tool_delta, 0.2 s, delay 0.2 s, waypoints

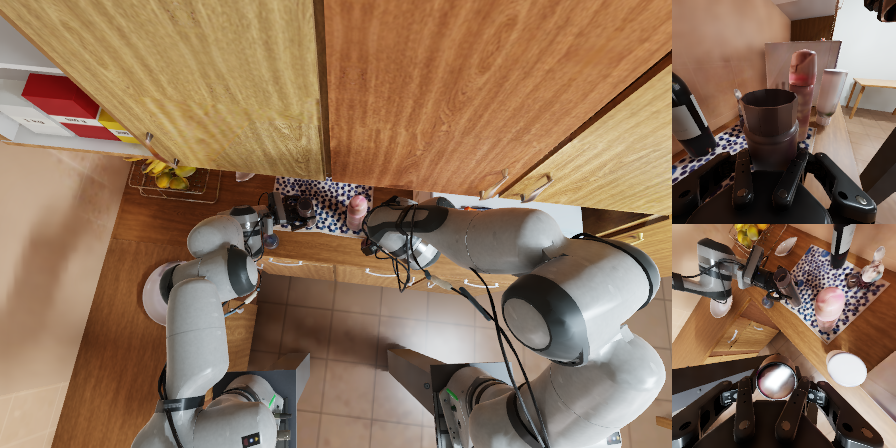R 111 1112 233, -43 90 -5, 71 37 60, 59. L -93 1328 418, 90 35 25, 27 0 -96, 60. Camera 1457, 0 96 26, 100 0 0

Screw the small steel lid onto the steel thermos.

R500498505501500500460 L516509494500500500459
